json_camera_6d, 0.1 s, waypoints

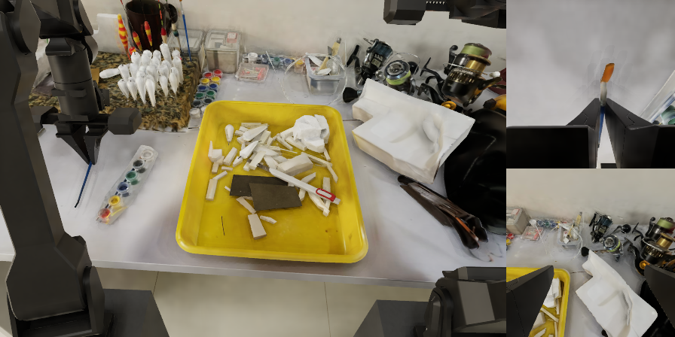R 252 -211 505, -1 -13 99, 100 3 2, 86. L -291 -18 656, -2 87 49, 100 2 0, 3. Camera 498, 2 -69 -73
{"right": {"position": [0.252, -0.211, 0.505], "rotation": [0.032, -0.991, -0.128, 0.999, 0.030, 0.015], "gripper": 0.086}, "left": {"position": [-0.291, -0.018, 0.656], "rotation": [0.006, -0.494, 0.870, 1.000, 0.019, 0.004], "gripper": 0.003}}

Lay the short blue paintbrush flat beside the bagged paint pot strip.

{"right": {"position": [0.252, -0.212, 0.505], "rotation": [0.030, -0.991, -0.130, 0.999, 0.028, 0.015], "gripper": 0.086}, "left": {"position": [-0.291, -0.014, 0.661], "rotation": [0.002, -0.489, 0.872, 1.000, 0.018, 0.007], "gripper": 0.000}}
